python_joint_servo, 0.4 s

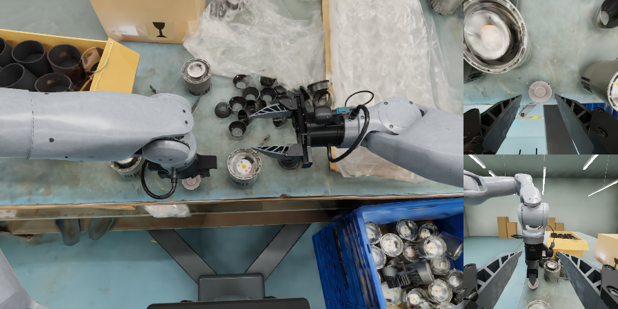R joints 0 -27 -35 -99 85 -34 53, 352 -56 235, 0 100 0, 100 0 0, 60. L joints 160 60 -136 -112 -175 14 52, 321 91 53, -2 0 -100, 0 -100 0, 56. Camera 101 -1 777, 36 -1 -93, -4 -100 0
right.servo_j([0.008, -0.469, -0.613, -1.724, 1.480, -0.598, 0.927])
right.gripper.move(0.060)
left.servo_j([2.799, 1.050, -2.368, -1.954, -3.060, 0.242, 0.899])
left.gripper.move(0.056)

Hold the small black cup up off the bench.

left.servo_j([2.915, 0.854, -2.742, -2.013, -3.097, 0.312, 1.252])
left.gripper.move(0.057)
